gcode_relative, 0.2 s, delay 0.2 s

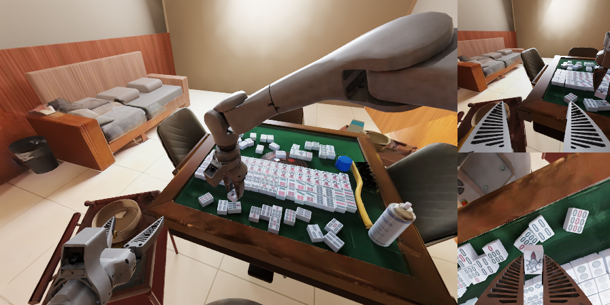R 529 0 48, 13 -12 -98, 68 74 0, 34. L 342 269 141, 93 2 -37, 2 -100 -2, 119. Base. Camera 49 25 583, 81 0 -59, 0 -100 0

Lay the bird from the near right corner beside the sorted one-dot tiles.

T1 G91 G1 X0.0 Y0.0 Z0.0 A0.0 B0.0 C0.0 S28.8
T2 G91 G1 X0.0 Y0.0 Z0.0 A0.0 B0.0 C0.0 S118.4
M100 (base) 6.6 -3.4 1.1
